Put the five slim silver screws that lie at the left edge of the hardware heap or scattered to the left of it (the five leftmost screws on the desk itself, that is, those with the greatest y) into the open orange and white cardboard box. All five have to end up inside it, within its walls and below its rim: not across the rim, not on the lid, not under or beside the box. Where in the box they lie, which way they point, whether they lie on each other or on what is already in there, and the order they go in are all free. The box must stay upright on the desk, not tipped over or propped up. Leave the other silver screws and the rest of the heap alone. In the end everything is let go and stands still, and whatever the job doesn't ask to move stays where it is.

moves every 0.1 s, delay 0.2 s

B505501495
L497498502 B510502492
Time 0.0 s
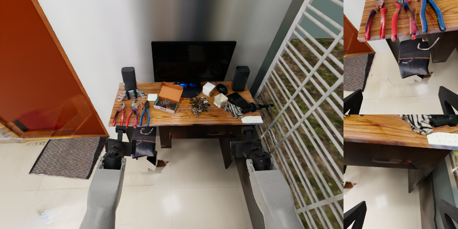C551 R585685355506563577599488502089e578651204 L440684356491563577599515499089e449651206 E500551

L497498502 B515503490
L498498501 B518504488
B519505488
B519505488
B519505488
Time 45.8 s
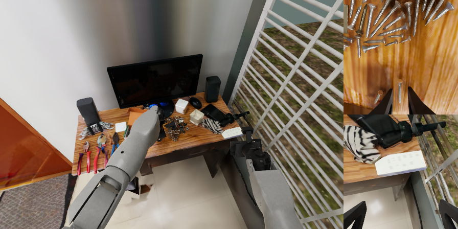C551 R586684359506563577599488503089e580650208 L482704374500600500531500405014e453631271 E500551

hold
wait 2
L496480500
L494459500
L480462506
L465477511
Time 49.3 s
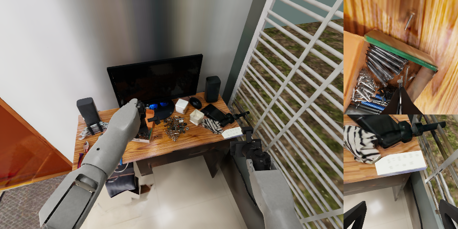C551 R586684359506563577599488503089e580650208 L460696376499600500532500405002e437628271 E500551

L505503499500500499507
L503502498499500499506
L503502498
L503502499
L503502499
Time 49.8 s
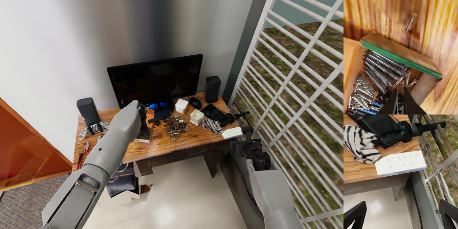C551 R586684359506563577599488503089e580650208 L461698376499600500532501405007e439628271 E500551

L503501499
L511490501500508500500
L519479503500516500500
L529480506500518500515
L530484512502516500515
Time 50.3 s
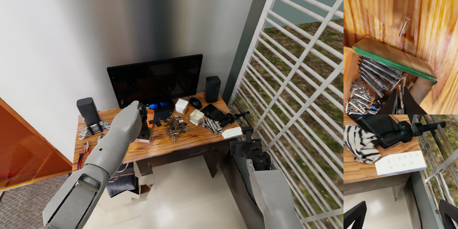C551 R586684359506563577599488503089e580650208 L463698375500600498525498403008e440628272 E500551

L524491510502511500509
L519502505501509500500
L515509503500509501500e505495508
L512512500499509501500e505495508
L509507503500507500500
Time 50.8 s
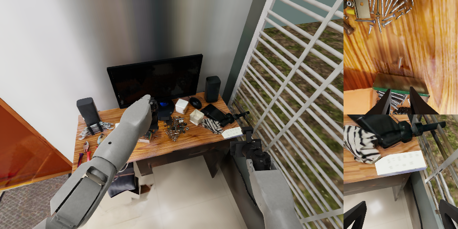C551 R586684359506563577599488503089e580650208 L477694379500600500500500400022e443626276 E500551

L505503505500504500500
L503502504
L502504502
L501507500
L500508500
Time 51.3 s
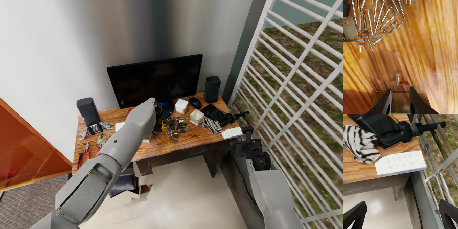C551 R586684359506563577599488503089e580650208 L480697379500600499493499400022e445625278 E500551

L500508500
L500505500
L501502500
hold
hold
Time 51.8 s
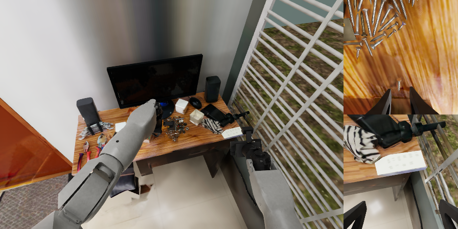C551 R586684359506563577599488503089e580650208 L480700379500600499493499400022e447625278 E500551

L500503500
L500506500501501500500
L501508500
L501508500
L500508499
L500506500
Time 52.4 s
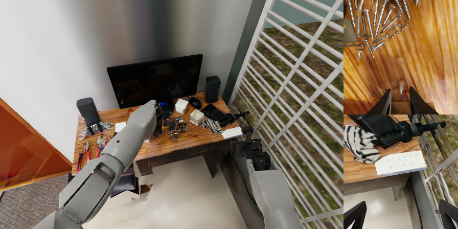C551 R586684359506563577599488503089e580650208 L480702380500600500492500400022e447625278 E500551

L500504500
L501503500
L501503500
L500503500
L500500500
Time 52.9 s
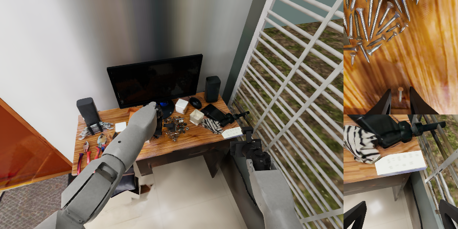C551 R586684359506563577599488503089e580650208 L480704379500600500493500400022e449625278 E500551

L500500500
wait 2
L499501500500500500493
L500501500500500500493
L500501500500500500486
L500501499499500500490
hold
